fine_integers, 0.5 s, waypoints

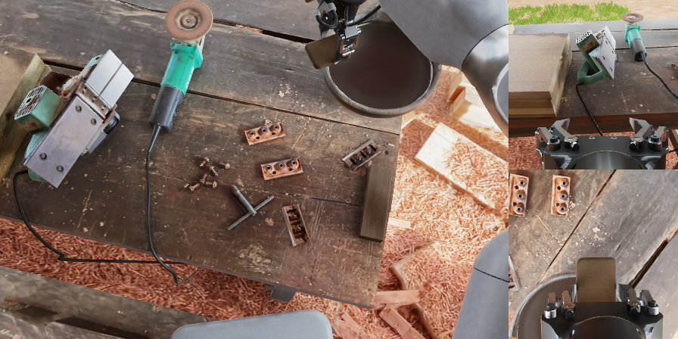R 666 -224 149, 10 0 -100, 96 28 10, 60. L 299 451 154, 75 -29 -59, -37 -93 -2, 88. Camera 130 -6 885, 37 -4 -93, -12 -99 0
66589,-22359,14924,18415,24447,913,5951,29939,45075,15409,26242,-5250,13313,8780

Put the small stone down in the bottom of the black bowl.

66080,-33413,9847,18643,24698,402,4472,29939,45075,15409,26242,-5250,13313,8780
